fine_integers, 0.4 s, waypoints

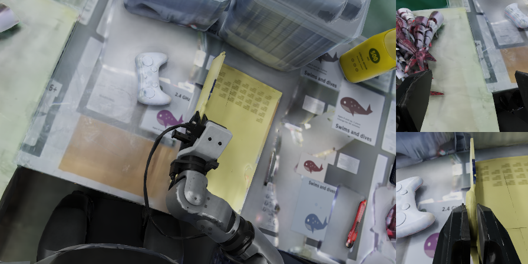R 292 -114 66, 90 -10 -42, -19 -97 -17, 9. L 158 280 203, 74 -32 -59, -36 -93 5, 80. Camera 142 30 704, 18 -22 -96, 14 -96 24
29231,-11412,6598,-25860,3906,-16640,941,15842,27976,20251,25921,-4409,12959,7980

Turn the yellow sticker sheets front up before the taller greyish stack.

29251,-8699,2602,-27213,2522,-17358,0,15844,27966,20260,25920,-4421,12962,7980
